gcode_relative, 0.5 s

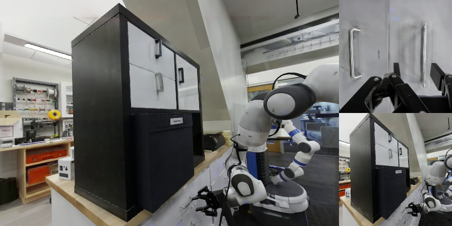R 712 -173 -126, 91 22 -35, 36 -2 93, 49. Camera 378 523 342, 57 -82 4, -82 -57 -5

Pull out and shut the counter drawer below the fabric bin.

G91 G1 X-13.9 Y-4.9 Z9.6 A-0.1 B1.1 C0.3 S87.6
